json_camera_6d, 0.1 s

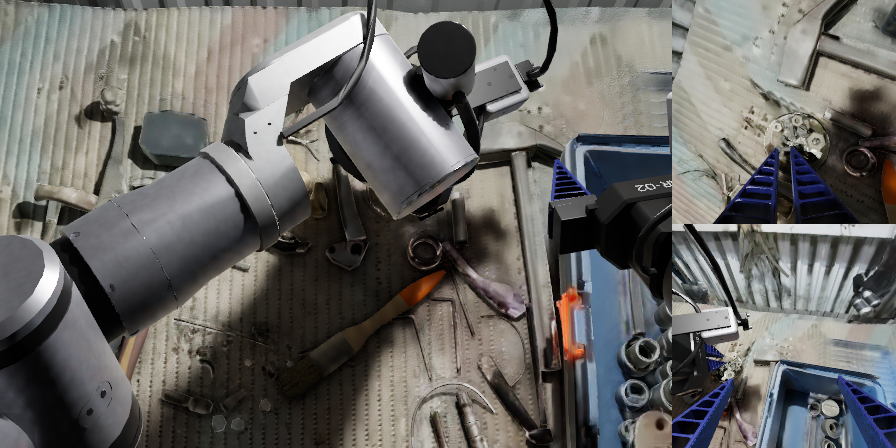R 220 -50 704, -15 -54 83, 98 -16 7, 103. L 66 -59 863, 18 3 98, 44 89 -10, 14. Camera 831, 0 -36 -93
{"right": {"position": [0.220, -0.050, 0.704], "rotation": [-0.095, -0.823, -0.560, 0.985, -0.160, 0.068], "gripper": 0.103}, "left": {"position": [0.066, -0.059, 0.863], "rotation": [0.879, -0.451, -0.152, 0.440, 0.892, -0.105], "gripper": 0.014}}

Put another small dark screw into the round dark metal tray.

{"right": {"position": [0.220, -0.050, 0.704], "rotation": [-0.095, -0.823, -0.560, 0.985, -0.160, 0.068], "gripper": 0.103}, "left": {"position": [0.067, -0.058, 0.874], "rotation": [0.864, -0.473, -0.169, 0.466, 0.881, -0.085], "gripper": 0.000}}
